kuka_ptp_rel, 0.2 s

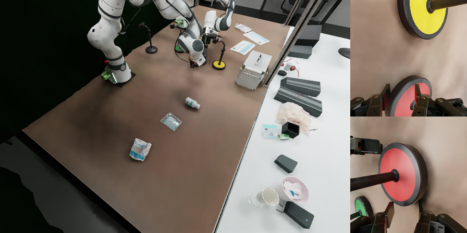R joints 17 33 21 -121 53 143 -41, 382 -90 30, -32 54 -77, 38 -68 -63, 42. L joints 17 68 -57 -114 115 163 -142, 436 21 32, 21 -61 -77, 36 -68 64, 43. Camera 816 -1084 765, -29 49 -82, 85 52 1

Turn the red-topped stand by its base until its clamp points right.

R: PTP_REL {A1 -0.23, A2 0.02, A3 0.26, A4 -0.07, A5 0.61, A6 0.14, A7 -0.48}
R: GRIP(41.9)
L: PTP_REL {A1 -0.28, A2 -0.30, A3 0.17, A4 0.06, A5 -0.92, A6 -0.10, A7 0.66}
L: GRIP(42.4)
